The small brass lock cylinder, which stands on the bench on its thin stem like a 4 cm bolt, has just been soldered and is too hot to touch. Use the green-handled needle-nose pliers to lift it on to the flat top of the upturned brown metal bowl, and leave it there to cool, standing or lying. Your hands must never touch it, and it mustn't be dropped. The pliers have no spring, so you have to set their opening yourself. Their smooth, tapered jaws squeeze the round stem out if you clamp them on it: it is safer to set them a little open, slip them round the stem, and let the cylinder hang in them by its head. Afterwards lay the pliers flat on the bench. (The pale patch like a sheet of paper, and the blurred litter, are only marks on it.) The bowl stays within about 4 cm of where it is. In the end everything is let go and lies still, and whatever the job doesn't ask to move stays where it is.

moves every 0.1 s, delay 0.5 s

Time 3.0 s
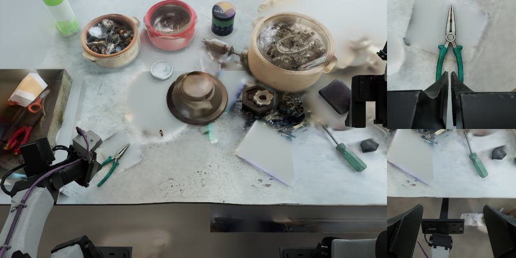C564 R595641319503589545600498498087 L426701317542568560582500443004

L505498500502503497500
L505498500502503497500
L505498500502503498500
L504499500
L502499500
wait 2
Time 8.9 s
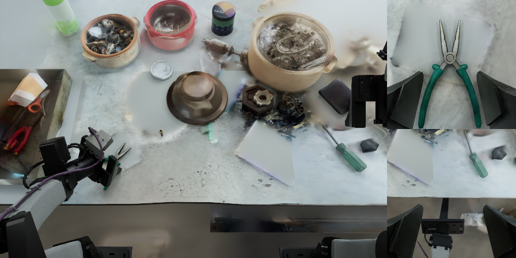C564 R595641319503589545600498498087 L431711323546565561580499440076

L498505500
L499504500
L499503500
L499503500
L499503500
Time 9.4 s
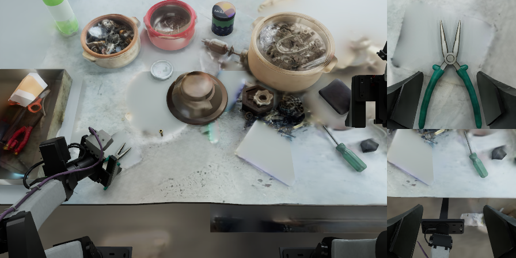C564 R595641319503589545600498498087 L431711323546565561580499440076

L499503500
L499503500
L499502500
L499502499
L499502499
L499502499
L499502499
L499502498499500500489
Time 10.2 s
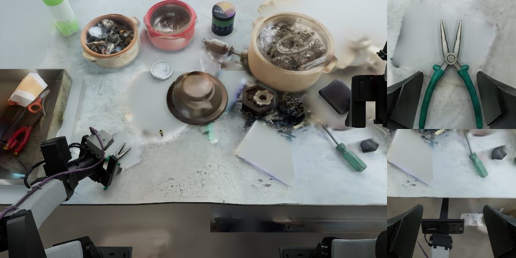C564 R595641319503589545600498498087 L431711323545565561580500440076

L499502498499500500489
L500502498499500500493
L500502498
L500502498
L500502498
L500502498499500500489
L500502498499500500489
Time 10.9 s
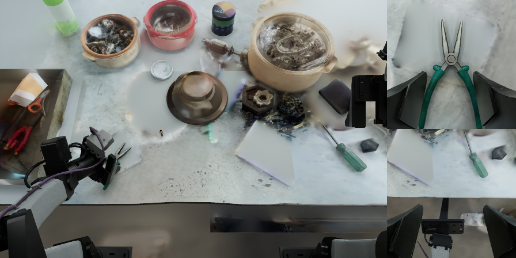C564 R595641319503589545600498498087 L431712323545565561580500440065

L500502498498500500493
L500502497
L500502498
L500502498
L500502497
L500502498
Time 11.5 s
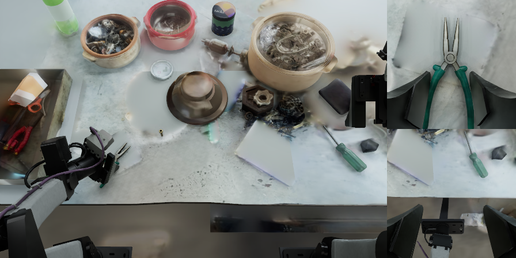C564 R595641319503589545600498498087 L431712324545565561580500440055

L500502498
L500502498
L500502497
L500502498
L500502498
L500502498
L500502497
L500502497
L500502498
L500501498
L500502498
L500501498499500500514
L500500498499500500514
L500488497499500500509
L501478497
L501471494501495498489
L501466493505490497489
L503475488507485495477
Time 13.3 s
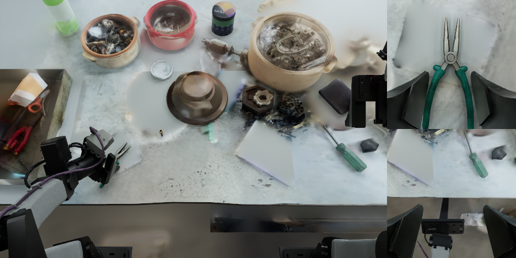C564 R595641319503589545600498498087 L431711324545565561580501440064

L504489481507481494483
L503505483505482494483
L500506495507485495492
L496499506508489497495
L496495511509493499500
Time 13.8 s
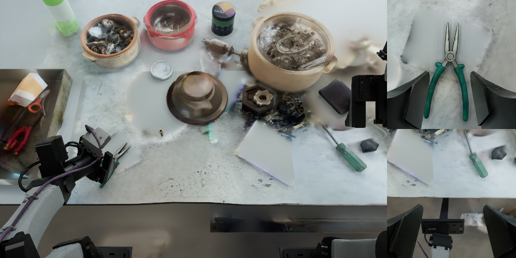C564 R595641319503589545600498498087 L431704322542563565583502445055

L496492514509496500500
L497495512508497500500
L498499510507498500500
L498499509507499500500
L498497509507499501500
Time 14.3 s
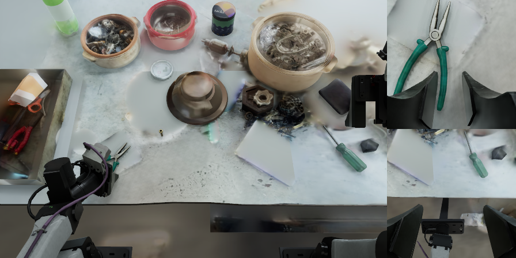C564 R595641319503589545600498498087 L433710313534561571591497460034

L499499507505499501500
L499499504504499500500
L499499503503499500500
hold
hold
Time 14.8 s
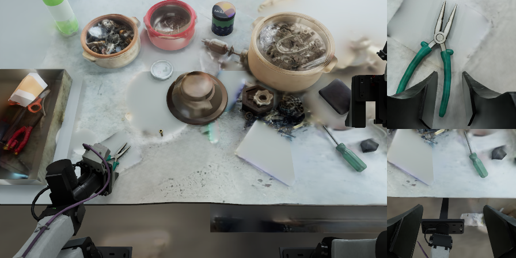C564 R595641319503589545600498498087 L432711315532559574592498462034

hold
L499499500501499500466
L499499500501500500466
L500499500501500500483
L500499500501500500489
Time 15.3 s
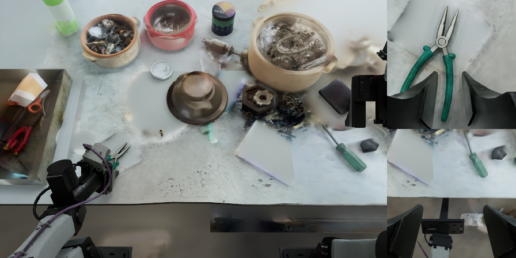C564 R595641319503589545600498498087 L432711317532557576592499462034

L500499500501500500489
L500499500500500500489
L500487508507500501490
L500476516513500502490
L509469519515498501490
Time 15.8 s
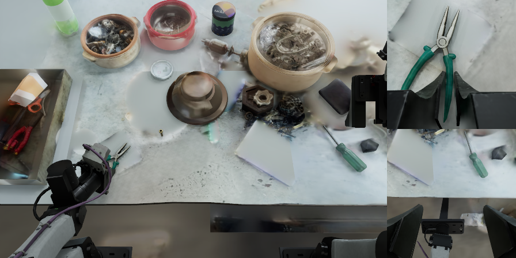C564 R595641319503589545600498498087 L432711317531556577593500462011

L518463522517497500490
L529464520516494496490
L532468516513490493490
L521474513510489493490
L516473513509487493490
L513472514510487492490
L517472512510489492490
L514472513510490492490
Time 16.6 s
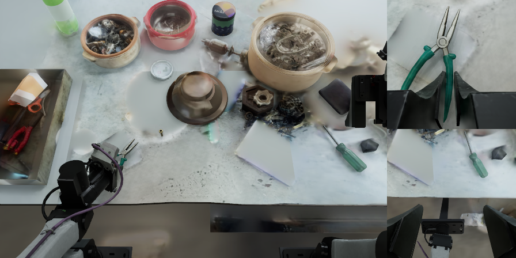C564 R595641319503589545600498498087 L441708318533551579592502461011

L510472515510490493490
L510471517510491493490
L510471517510493493490
L511471518510494493490
L512469519510495493490
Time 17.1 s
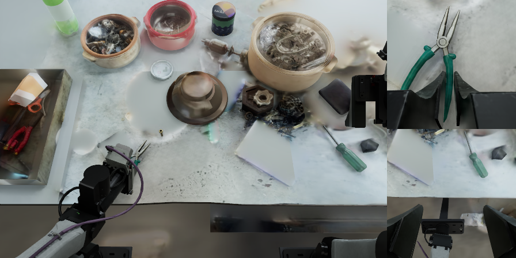C564 R595641319503589545600498498087 L450707316530551581594497467011

L513469520510495494490
L514469521510496494490
L513469521510496494490
L510470520510496494490
L508468521511497494490
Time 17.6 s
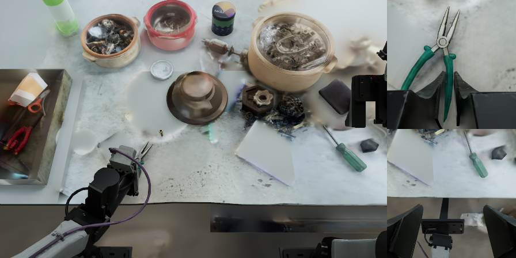C564 R595641319503589545600498498087 L453708315526552581596495473011

L508468520511497494490
L508468520511498495490
L508469520511498495490
L508469520511498495490
L508469519511499495490
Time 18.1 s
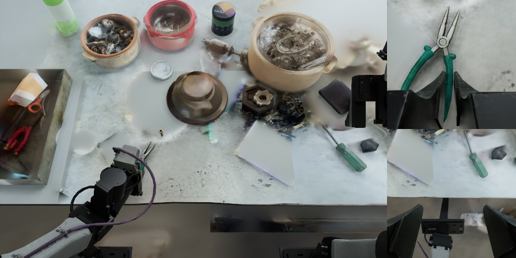C564 R595641319503589545600498498087 L455708315524553581597494475011

L508469519511499495490
L509469519511499495490
L509469519511499495490
L509469519511499495490
L508469519511499495490
L508469519511499495490
L507472517510499495490
L506477514508499496490
L505478513508499496490
L505478513508499496490
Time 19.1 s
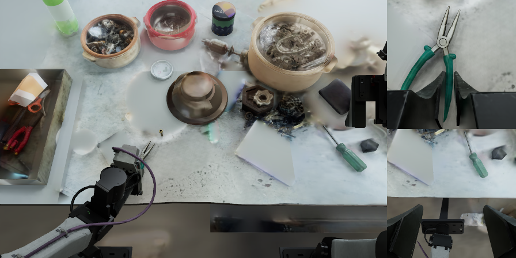C564 R595641319503589545600498498087 L455708316524552582597494476011

L505478513508499496490
L505479513508499496490
L505479513508499496490
L504481511507499497490
L503484510506499497490
L503485509505499498490
L503485508505499498490
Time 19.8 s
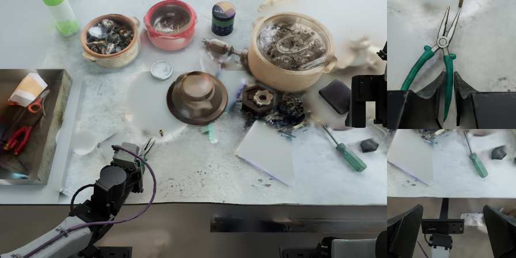C564 R595641319503589545600498498087 L456705317524550583597493476011

L503486508505499498490
L503487507504499498490
L503487507504500498490
L503487507504500498490
L503487507504500498490
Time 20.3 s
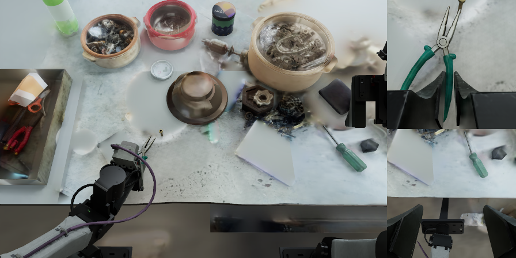C564 R595641319503589545600498498087 L456704318525548585597492476011

L503487507504500498490
L503487507504500498490
L503488506504500498490
L503489506504500498490
L502492504503500499490
L501493503503500499490
L501493503503500499490
L501493503503500499490
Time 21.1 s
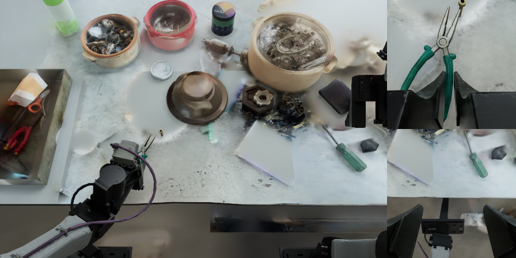C564 R595641319503589545600498498087 L457703319524547585597492476011

L501493503503500499490
L501493503503500498490
L501494503
L501495502
L501497501
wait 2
L502507500497500502490
L503513500495501503490
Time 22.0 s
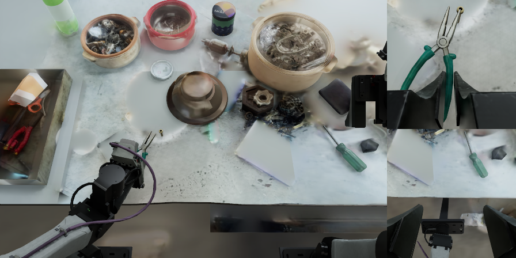C564 R595641319503589545600498498087 L457701320525544586597492476011

L502515500494501504490
L503517499494501504490
L504515499494501503490
L504514500494501503490
L503511500495501503490
L504510501496501503490
L504511502496501503490
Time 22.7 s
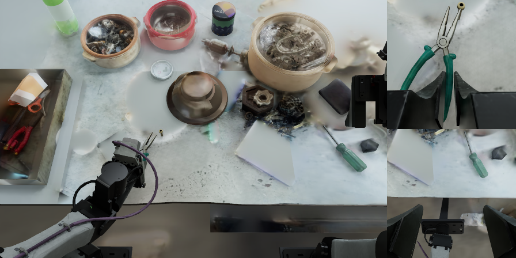C564 R595641319503589545600498498087 L457703320524548585597493477011

L505511503495501503490
L503509503496501502490
L502506501497501502490
L501507498497501502490
L500508497497501502490
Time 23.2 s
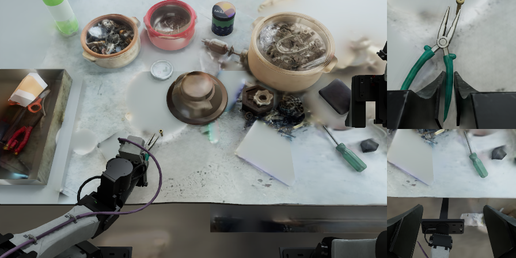C564 R595641319503589545600498498087 L459706321523552582597494476011

L500508496497501502490
L499509496497501502490
L499508496497501502490
L500508496497501502490
L500508496497501502490
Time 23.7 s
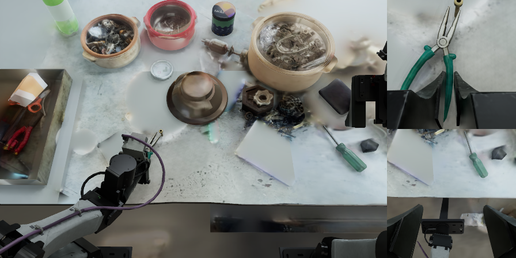C564 R595641319503589545600498498087 L460707323523553581597495476011

L499509496497501502490
L499509496497501502490
L500508496497501502490
L500509496497501502490
L500508496497501502490
L501509498497501502490
L503510499497501502490
L504509501497501502490
L505507503497501502490
L504505503
L502506501
L500508497497501502490
L500508496497501502490
L500508496497501502490
L500508496497501502490
L500508496497501502490
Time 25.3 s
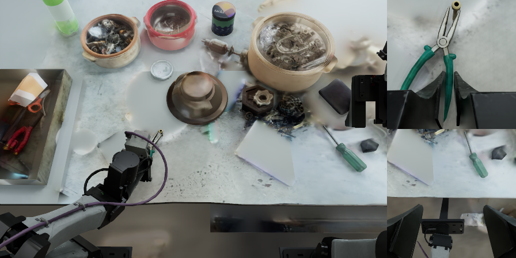C564 R595641319503589545600498498087 L461707325523554581597495476011

L500508496497501502490
L500508497497501502490
L500506497
L499504498
L499503498
L499503498
L499503498
L499503498
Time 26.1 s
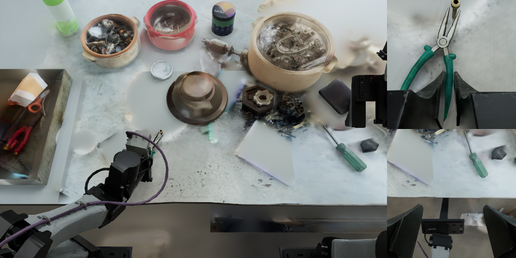C564 R595641319503589545600498498087 L461708324523556580597496476011

L499503498
L499503497
L499503498
L499503498
L499503498
L501499501500500500490
L502495504501500499490
L504493506502500499490
L504492507502500499490
L504491507502500499490
L505491507502500498490
L504490507502500498490
L504491506502500499490
L504492506502500499490
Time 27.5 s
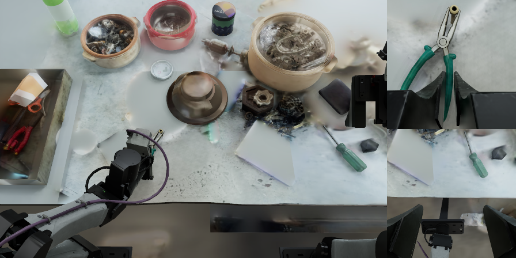C564 R595641319503589545600498498087 L462707326523554581597495475011

L503493505
L502496503
hold
hold
L499502499
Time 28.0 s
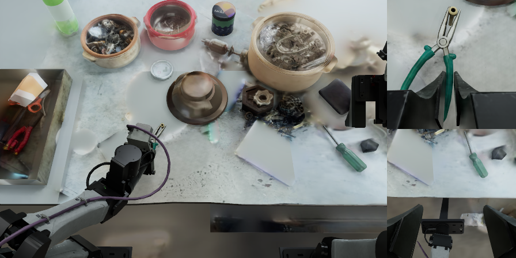C564 R595641319503589545600498498087 L464703329524551583597494475011

hold
hold
hold
L502496503501500500490
L504491506
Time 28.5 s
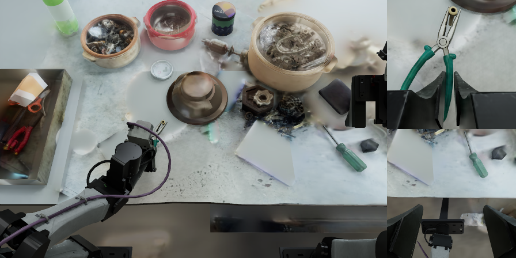C564 R595641319503589545600498498087 L465701330525549583597493475011

L508481512502500499490
L511474517502500498490
L516466521503501498490
L518462522503501498490
L522464525503502498490
L526467527502502499490
L527479528501502500490
L528487528
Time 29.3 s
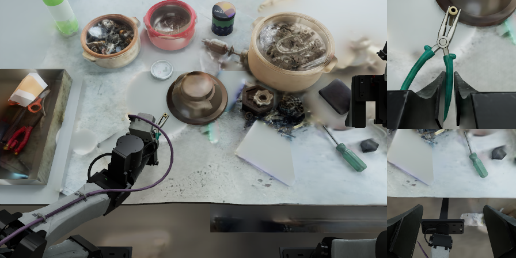C564 R595641319503589545600498498087 L468694335526547585597492475011

L520495521499501500490
L519500520
L518501520499501500490
L520501521
L514500513
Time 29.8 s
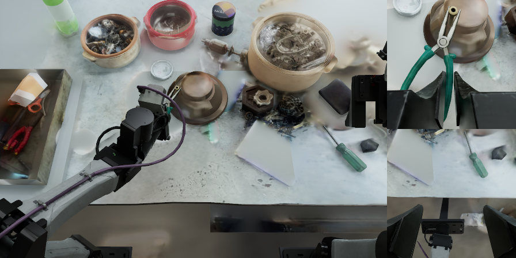C564 R595641319503589545600498498087 L478679348529540587596490472011

L512500509
L511500509
L512501511
L510501510500501500490
L508501507
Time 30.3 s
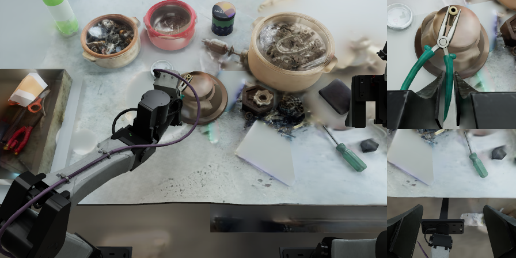C564 R595641319503589545600498498087 L485679357530542586595491471011

L508500507
L508501507
L509502506
L508503505
L506501503
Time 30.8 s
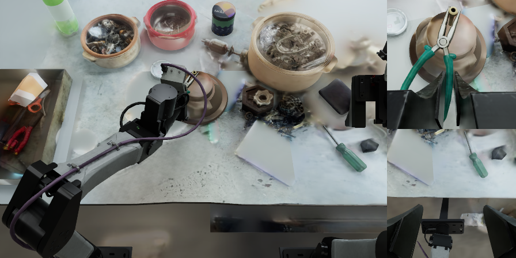C564 R595641319503589545600498498087 L489679361530542586595491471011

L503500502
L502499501
L502499501
L502499501
L502499501
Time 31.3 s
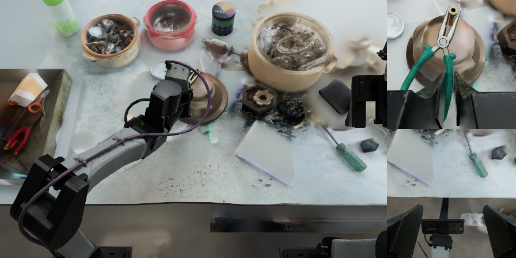C564 R595641319503589545600498498087 L491680364531542585595491470011

L502499501
L502498501
L502498501
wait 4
L498506497498500501490
L496511494496500503490
L496512494496500503490
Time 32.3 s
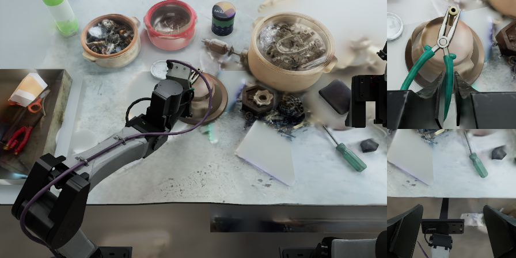C564 R595641319503589545600498498087 L492680364531542585595491470011

L495514493495500504490
L494515492494500504490
L495514493495500504490
L495513493495500504490
L495513493495500504490
L494513493495500504490
L494513493495500504490
L494512493495500503490
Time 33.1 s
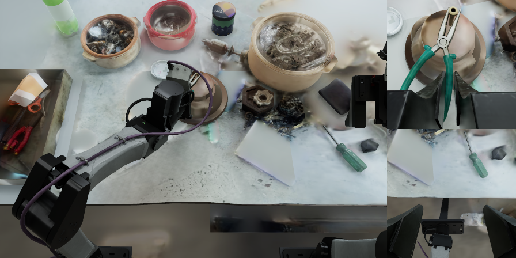C564 R595641319503589545600498498087 L491682363530545584595492470011

L494512493495500503490
L495511494496500503490
L496509495496500502490
L496508495497500502490
L496508496497500502490
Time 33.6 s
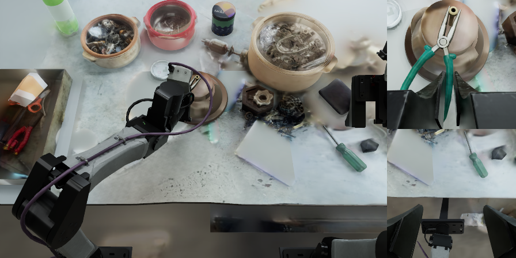C564 R595641319503589545600498498087 L491684361529549582595493470011

L496507496497500502490
L496507496497500502490
L497506496
L497506497
L497505497
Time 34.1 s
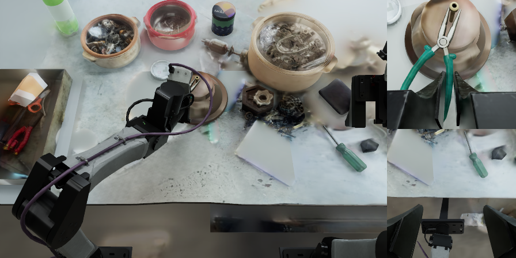C564 R595641319503589545600498498087 L490685360528551581595494470011

L497505497
L497505497
L497505497
L497505497
L497505497
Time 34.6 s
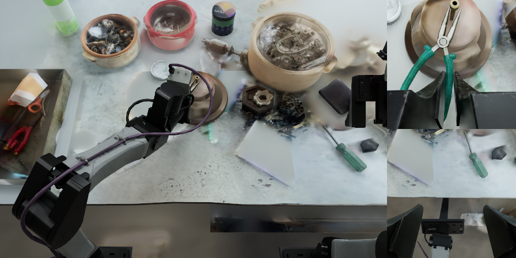C564 R595641319503589545600498498087 L490686360528552581595494470011

L498504497
L498503498
L498502499
L499502499
hold
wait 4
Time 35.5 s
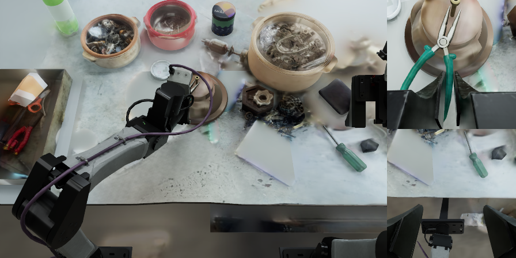C564 R595641319503589545600498498087 L489687360528553580595495471011

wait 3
L499499499499500501490
L499498498497500502490
L499496498496500503490
L499493499496500503490
L499493498495500503490
L497496495494500504490
L496497494493500505490
L495498493493500505490
L492488488495500503490
L489480483497500502490
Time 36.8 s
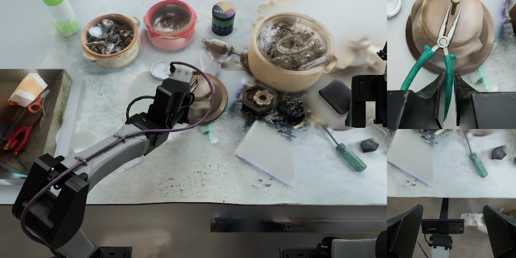C564 R595641319503589545600498498087 L489686359526557578596496471011

L481479472
L476473465
L476477465
L475489463
L474502462
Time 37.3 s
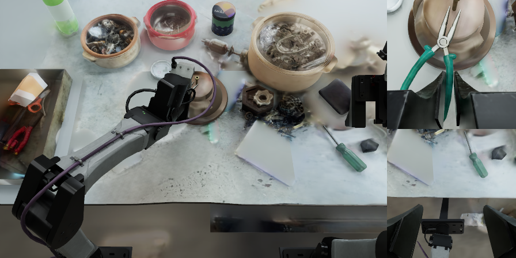C564 R595641319503589545600498498087 L488685357523564574596499471011

L477506467
L481513472501500499490
L484519477504500497490
L485524479505500497490
L489524484507500495490
